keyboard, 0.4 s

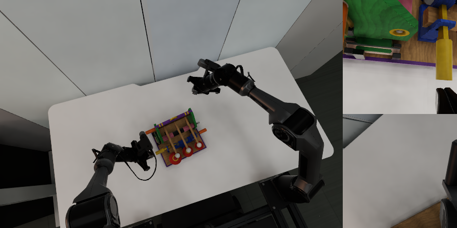R 113 746 353, -31 94 13, 91 34 -23, 19. L -88 847 77, 57 82 5, 49 -29 -82, 0. Camera 916, 0 95 31, 100 0 0

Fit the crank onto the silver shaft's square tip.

R> d11 r5 s28 k8 e13 l1 x19 L> w1
